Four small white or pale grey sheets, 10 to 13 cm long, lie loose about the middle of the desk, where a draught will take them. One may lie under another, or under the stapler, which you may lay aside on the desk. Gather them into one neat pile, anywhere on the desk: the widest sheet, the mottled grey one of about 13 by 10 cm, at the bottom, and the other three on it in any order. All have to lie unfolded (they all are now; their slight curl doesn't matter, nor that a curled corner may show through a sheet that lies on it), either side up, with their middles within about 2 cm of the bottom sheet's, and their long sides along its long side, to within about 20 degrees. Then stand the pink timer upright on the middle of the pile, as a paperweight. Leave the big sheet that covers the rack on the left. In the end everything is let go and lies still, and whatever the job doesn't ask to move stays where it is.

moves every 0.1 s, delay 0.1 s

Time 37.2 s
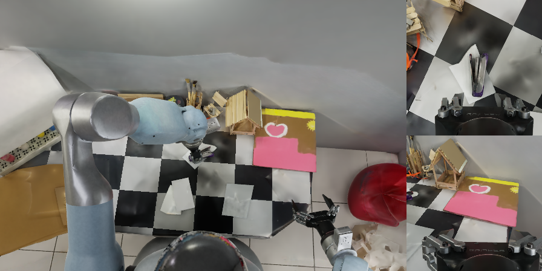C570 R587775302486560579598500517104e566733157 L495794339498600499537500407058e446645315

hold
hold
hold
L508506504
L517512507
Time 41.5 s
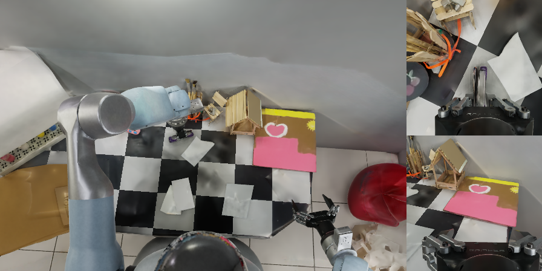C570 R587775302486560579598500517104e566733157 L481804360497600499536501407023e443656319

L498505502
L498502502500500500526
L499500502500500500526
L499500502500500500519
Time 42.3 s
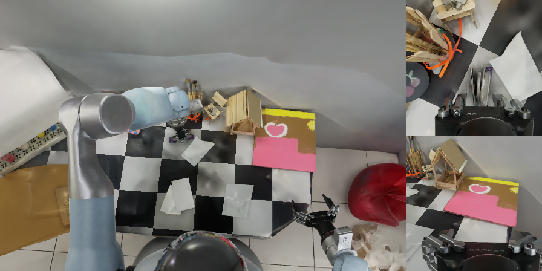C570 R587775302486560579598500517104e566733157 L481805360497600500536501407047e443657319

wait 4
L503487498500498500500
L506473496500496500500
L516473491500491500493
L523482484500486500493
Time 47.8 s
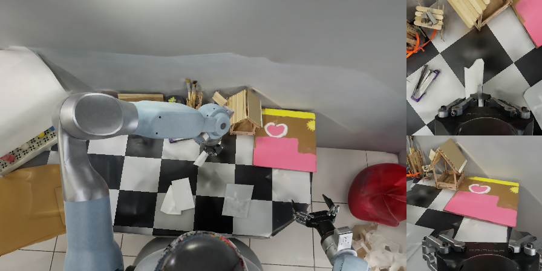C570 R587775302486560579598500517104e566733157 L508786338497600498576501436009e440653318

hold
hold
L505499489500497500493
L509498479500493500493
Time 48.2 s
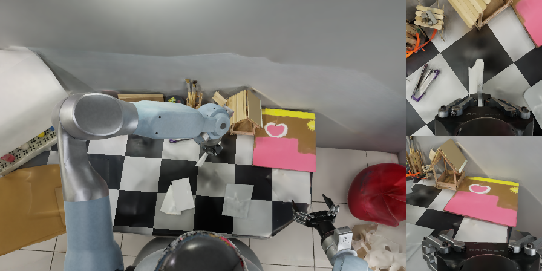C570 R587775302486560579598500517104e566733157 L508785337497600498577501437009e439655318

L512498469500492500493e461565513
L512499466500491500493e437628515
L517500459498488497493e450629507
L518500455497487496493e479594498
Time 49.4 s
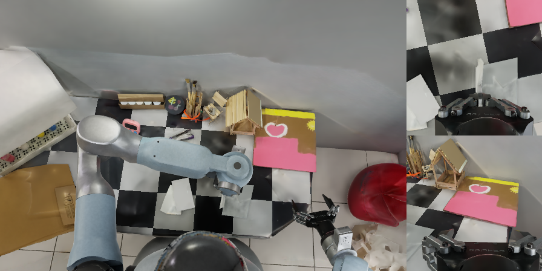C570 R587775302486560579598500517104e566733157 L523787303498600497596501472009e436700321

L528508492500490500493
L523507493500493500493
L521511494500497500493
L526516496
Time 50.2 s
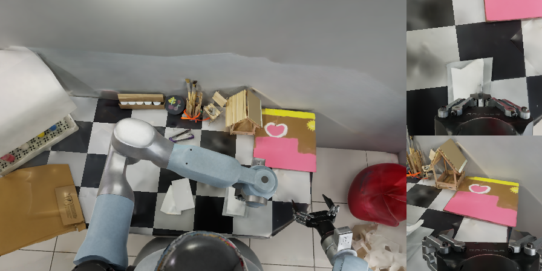C570 R587775302486560579598500517104e566733157 L540797298498600497598501481009e454705321

L506515498
L505514498
L505511498
L503506498499499500523
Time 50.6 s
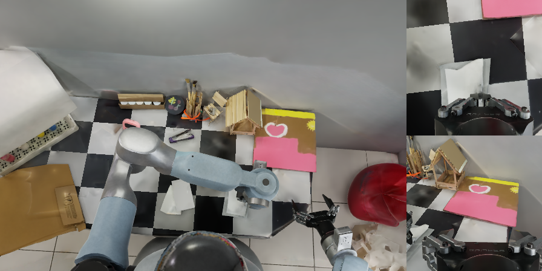C570 R587775302486560579598500517104e566733157 L542803298498600497598501481009e455715318

L503501499499499500523
L503500500500499499518e501498501
L502500500500499499505e501493503
hold
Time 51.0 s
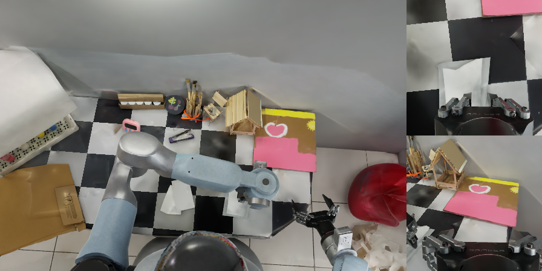C570 R587775302486560579598500517104e566733157 L542804298498600496598501482029e455718316

hold
hold
L501492500
L501485501
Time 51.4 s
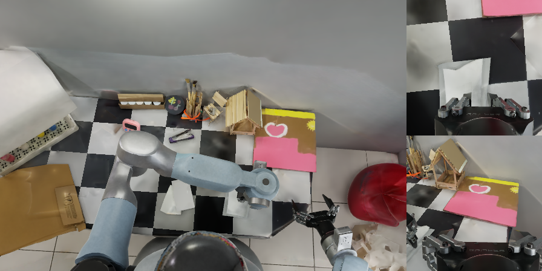C570 R587775302486560579598500517104e566733157 L542804298498600497598501482029e455717317

L501488500
L501495500
hold
hold
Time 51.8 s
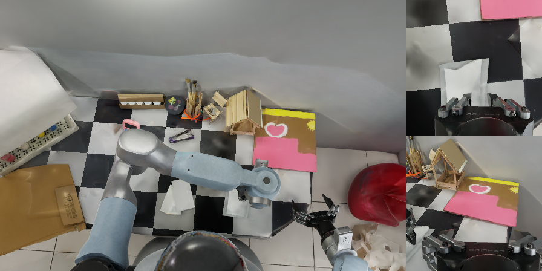C570 R587775302486560579598500517104e566733157 L543800298499600497598501482029e455716317

hold
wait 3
L485498501500497500500
L470496503500495500500
L471496503500495500500e475476509
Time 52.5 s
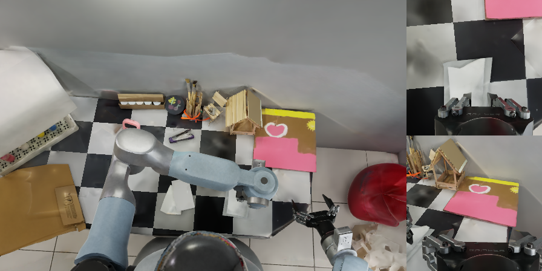C570 R587775302486560579598500517104e566733157 L539800298499600497599501485029e452714318

L473495502500495500500e478469510
L467494506502495500500
L462496505501494500500
L478497501500497500500e481484502
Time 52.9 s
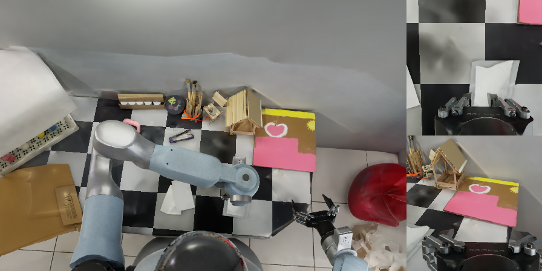C570 R587775302486560579598500517104e566733157 L526798299499600497600501494029e441707320

L479497501500497500500e482482502
L470496504501495500500
L462497504500493500500
L478498501500496500500
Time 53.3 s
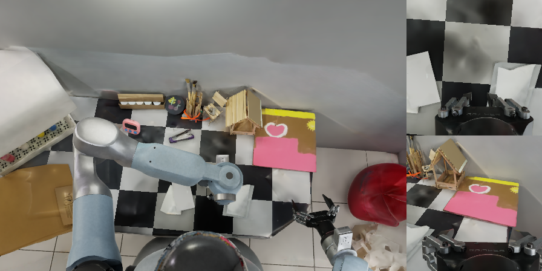C570 R587775302486560579598500517104e566733157 L515796300499600497600501501029e430702320

L478498501500496500500
L470498502500495500500e470488493
L462499504500493500500e463486490
L478499501500496500500
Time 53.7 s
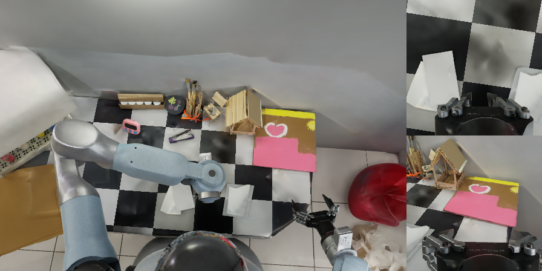C570 R587775302486560579598500517104e566733157 L504796301499600496600501509029e418699317

L478501501500496500500
L471501502500495500500
L465502503500494500500
L478501502500496500500
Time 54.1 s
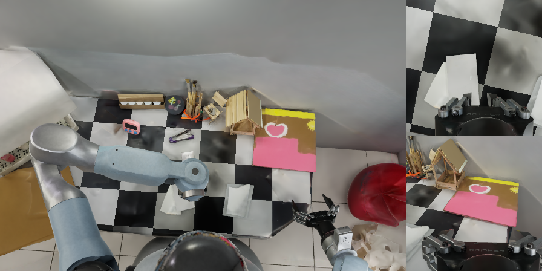C570 R587775302486560579598500517104e566733157 L493796302499600496599501516029e407696313

L483503501500497500500
L484504502501497500500
L483505501500497500500
L488504500
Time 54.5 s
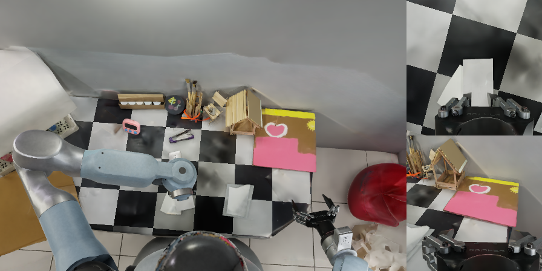C570 R587775302486560579598500517104e566733157 L485797303500600497598501521029e399695309

L490503501500498500500
L492503500
L493503500
L493502500500499500500
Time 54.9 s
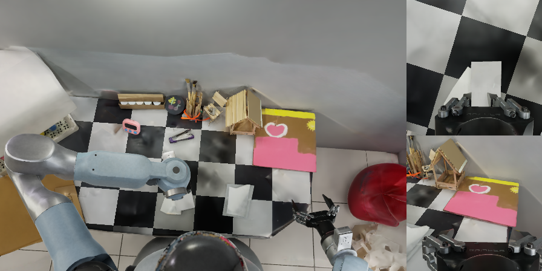C570 R587775302486560579598500517104e566733157 L481798303500600496597501523029e395695306

L493502500
L494502500500498500500
L495502500
L498502500
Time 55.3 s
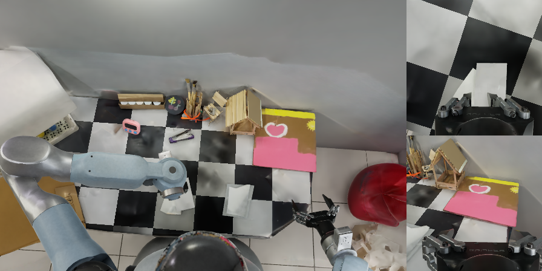C570 R587775302486560579598500517104e566733157 L479798304500600496597501525029e393695304

hold
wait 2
L500507500500499499500
L499514499500498500500
L498516499
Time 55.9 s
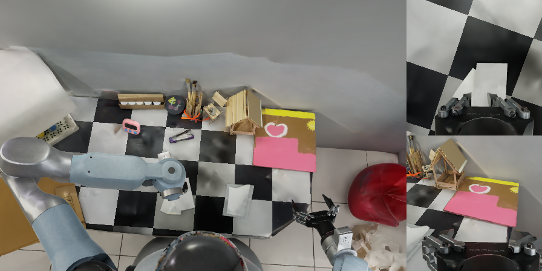C570 R587775302486560579598500517104e566733157 L479800303500600496597501526029e393696304

L499514500
L499509500
L499506500
L501503501500499500471e502496502
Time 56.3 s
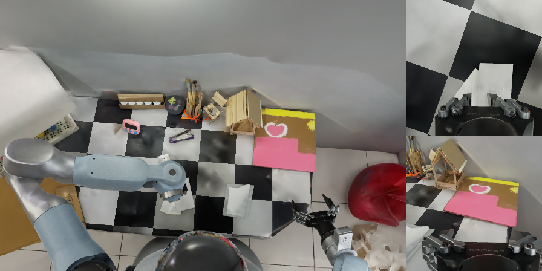C570 R587775302486560579598500517104e566733157 L478805303500600496596501527029e394698304

L500502501501499500471e502496502
L499500501501500500481
L500500500500500500492
L500500501500500500492
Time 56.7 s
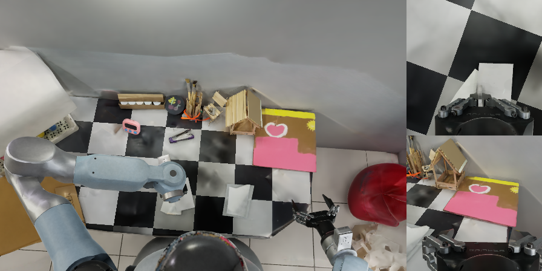C570 R587775302486560579598500517104e566733157 L478806303500600497596501528009e394697305

L500500501500500500492
L500492501
L501484501
L503473501
L505465501
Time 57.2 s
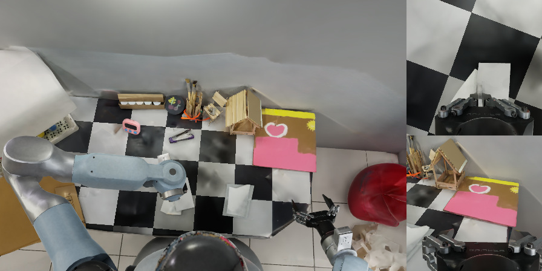C570 R587775302486560579598500517104e566733157 L478802303499600496596502528009e394696305

L512461504
L517461506
L514478503
L507494500
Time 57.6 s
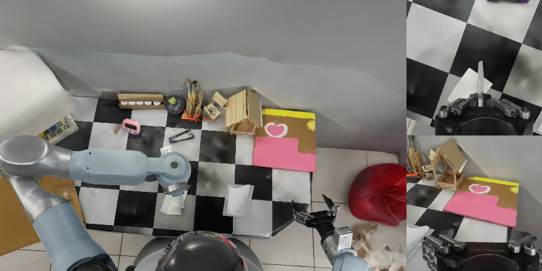C570 R587775302486560579598500517104e566733157 L482787305499600497596502528009e394694305

hold
hold
hold
hold
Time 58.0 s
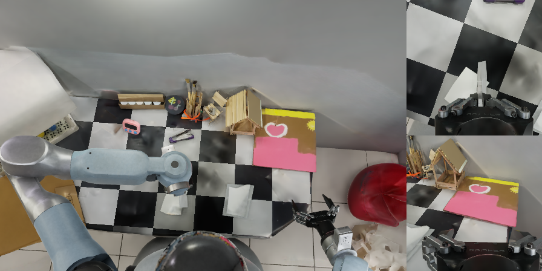C570 R587775302486560579598500517104e566733157 L483787305500600497596501528009e395695305

hold
hold
hold
hold
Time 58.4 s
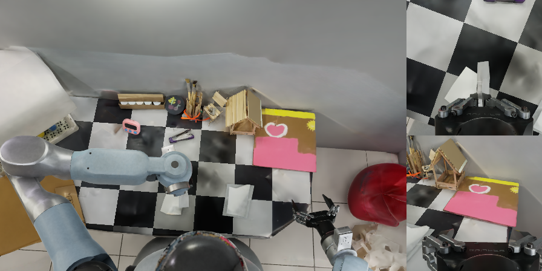C570 R587775302486560579598500517104e566733157 L483787305500600497596501528009e395695305

hold
hold
hold
hold
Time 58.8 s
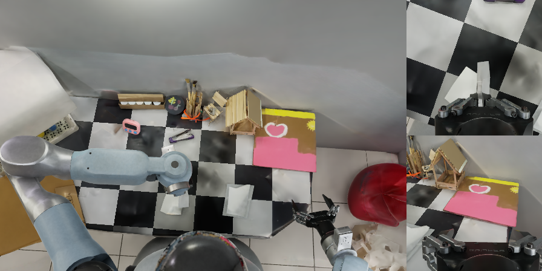C570 R587775302486560579598500517104e566733157 L483787305500600497596501528009e395695305

hold
hold
hold
hold
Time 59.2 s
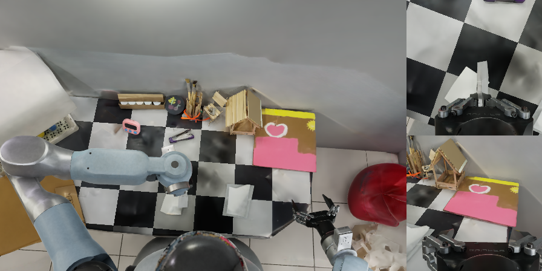C570 R587775302486560579598500517104e566733157 L483787305500600497596501528009e395695305

hold
hold
hold
hold
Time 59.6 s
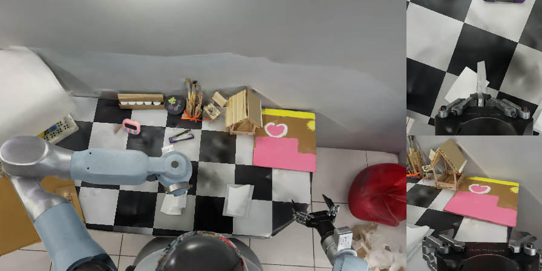C570 R587775302486560579598500517104e566733157 L483787305500600497596501528009e395695305

hold
hold
hold
hold
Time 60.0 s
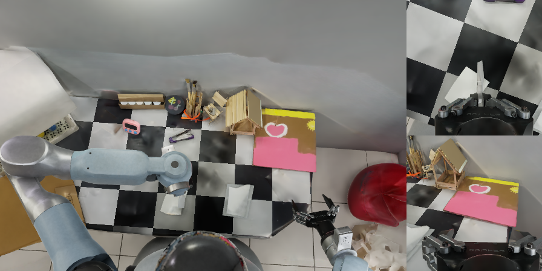C570 R587775302486560579598500517104e566733157 L483787305500600497596501528009e395695305

hold
hold
hold
hold
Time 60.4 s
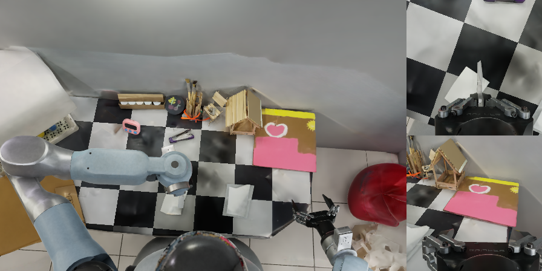C570 R587775302486560579598500517104e566733157 L483787305500600497596501528009e395695305

hold
hold
hold
hold
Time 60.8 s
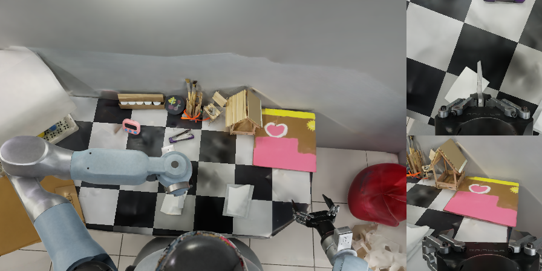C570 R587775302486560579598500517104e566733157 L483787305500600497596501528009e395696306

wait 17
L511499499500502500493
L521498498500504500493
L531498498500505499493
L535499498500506500493
L530499498500505500493
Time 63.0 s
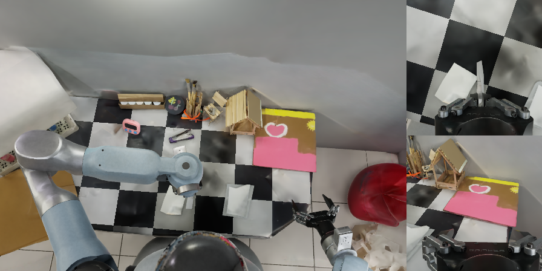C570 R587775302486560579598500517104e566733157 L492786303500600497598501521009e403697311

L530500498500505500493
L532500498500505500493
L536500497500506500493
L536500498500506500493
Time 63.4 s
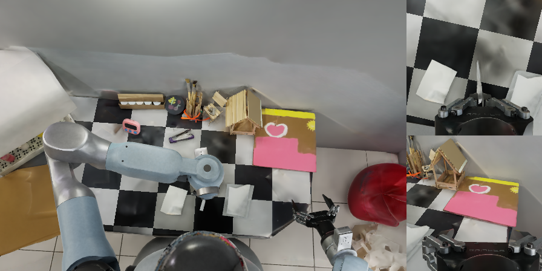C570 R587775302486560579598500517104e566733157 L505786302499600497599501513009e417700317

L537501498500506500493
L535501498500505500493
L535501498500505500493
L536501498500506500493
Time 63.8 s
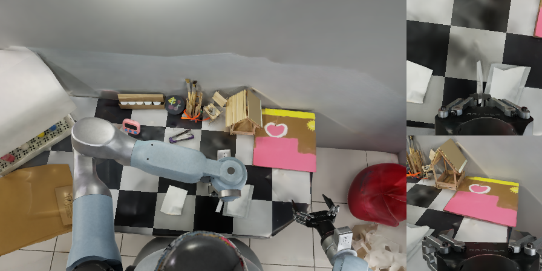C570 R587775302486560579598500517104e566733157 L520786301499600497600501504009e433702321

L536502498500506500493
L535503498500506500493
L535503498500506500493
L535503498500505500493
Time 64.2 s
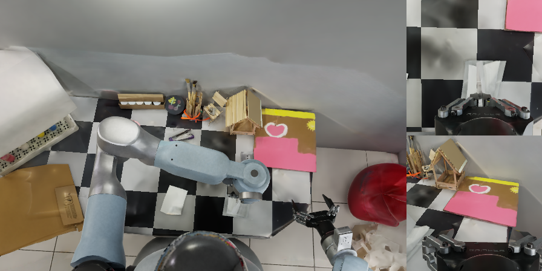C570 R587775302486560579598500517104e566733157 L535787299499600497600501494009e447703322

L517508502500505500493
L500512504500506500492
L483516507500504500492
L474517506e477492503
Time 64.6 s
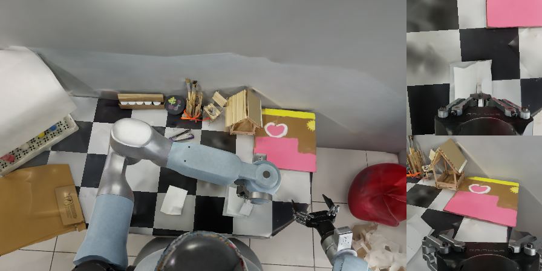C570 R587775302486560579598500517104e566733157 L540790299499600496599501486009e453704321

L474521504e479492502
L480520504
L487516502
L492515501
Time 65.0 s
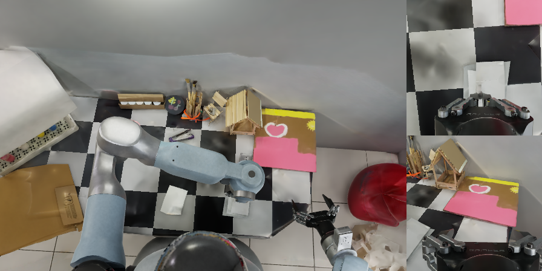C570 R587775302486560579598500517104e566733157 L531797301499600496599501485009e445704321

L495514500
L495514501
L497510502e501498500
L498506502501500500522e502496501
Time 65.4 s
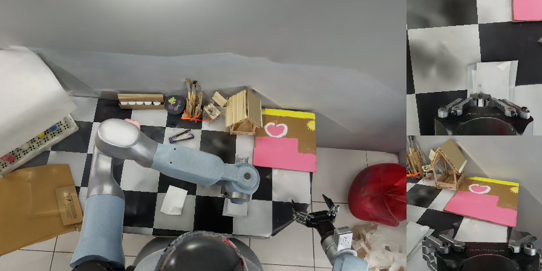C570 R587775302486560579598500517104e566733157 L529802301499600496599500485009e443705321

L499501502501500500522
L501500501501500500518
L501500501501500500506
hold
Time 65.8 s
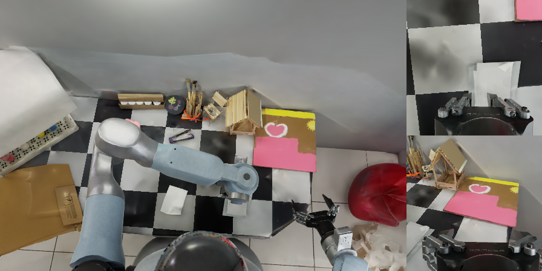C570 R587775302486560579598500517104e566733157 L529803301499600496599501485029e444705321

hold
hold
hold
L500492500
L500485500
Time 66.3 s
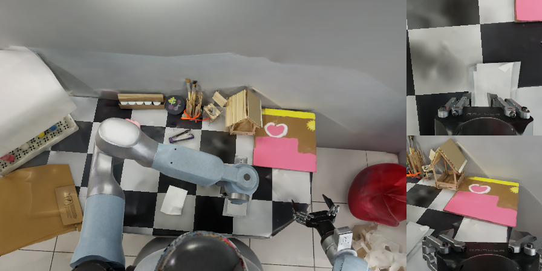C570 R587775302486560579598500517104e566733157 L529803301499600497599501485029e444704321

L501488500
L500496501
hold
hold
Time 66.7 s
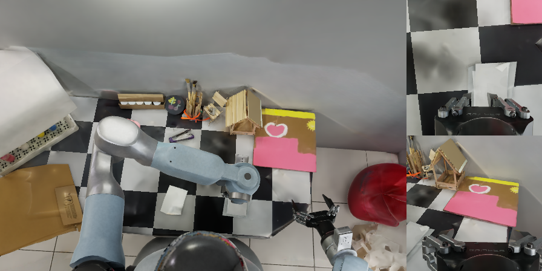C570 R587775302486560579598500517104e566733157 L529800302499600498599501485029e443702322

L485497498499501500500
L471495496
L464494496500502500500
L465494495500503500500
L471495496
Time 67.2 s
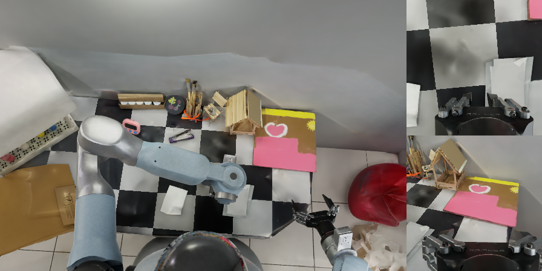C570 R587775302486560579598500517104e566733157 L518798301499600497599501483029e433700321

L471496496500502500500e474485497
L467496496500503500500e471482495
L469497497
L470499496500502500500
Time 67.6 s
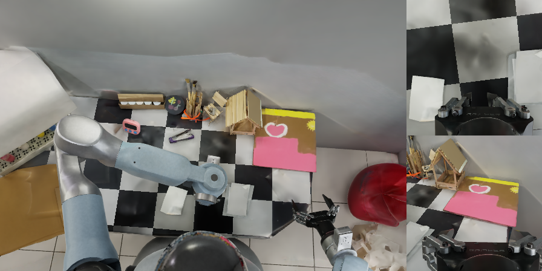C570 R587775302486560579598500517104e566733157 L505796300498600497598501480029e421695319

L470501496
L471501496500502500500
L483500497e486491495
L487502498e491492496
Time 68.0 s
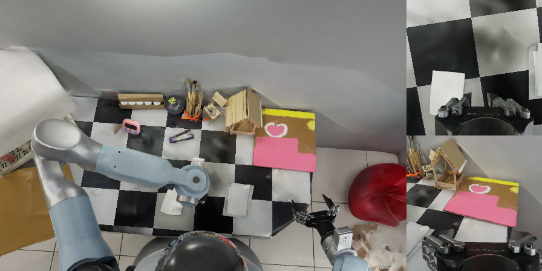C570 R587775302486560579598500517104e566733157 L494796298499600497598501478029e410692315

L487504499
L486505498500501501500
L490504498
L492503499
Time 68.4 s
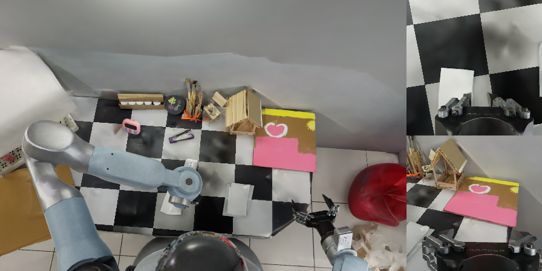C570 R587775302486560579598500517104e566733157 L489798298498600497597501477029e406690313

L493502499
L494502499
L494502499500501499500
L494503500
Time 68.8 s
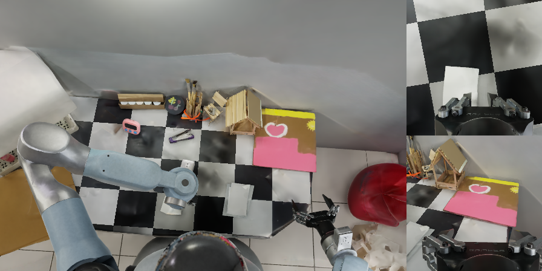C570 R587775302486560579598500517104e566733157 L486799297498600497597501476029e404690312

L495502499
L498501499
hold
hold
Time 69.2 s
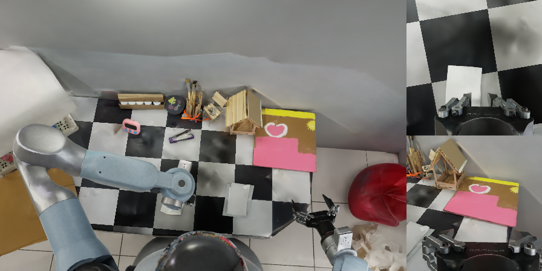C570 R587775302486560579598500517104e566733157 L485799297499600497597501476029e402690311

hold
L499507500
L499514500
L498516499
L499514500
L500510500e506500504
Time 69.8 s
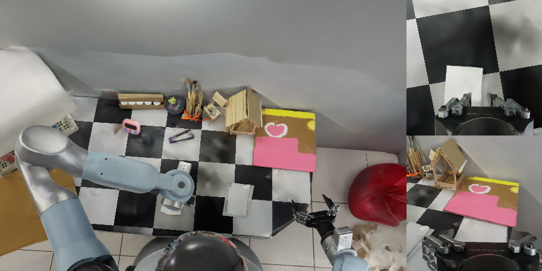C570 R587775302486560579598500517104e566733157 L485804297499600497597500475029e402692311

L500507500e506498504
L499502502500500501471
L500501502500500501471
L500500501500500500481
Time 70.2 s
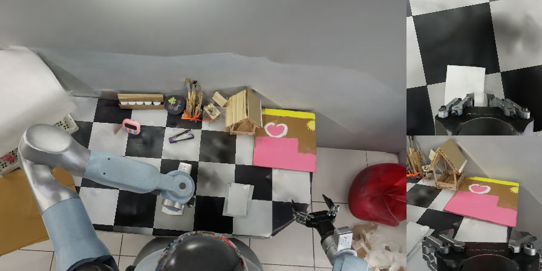C570 R587775302486560579598500517104e566733157 L485806297499600497597500475014e404692312

L499500501500499500493
L499500501500499500493
L500500500500500500493
L500492500
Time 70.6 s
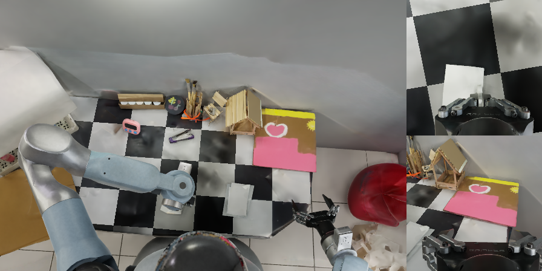C570 R587775302486560579598500517104e566733157 L485806297499600497597501476009e404692312

L500483500
L504469500
L507461500
L515458500
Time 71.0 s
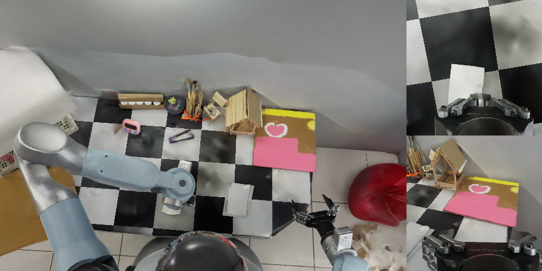C570 R587775302486560579598500517104e566733157 L485798297498600496597501476009e403688312

L520459498
L515475499
L507492501
hold
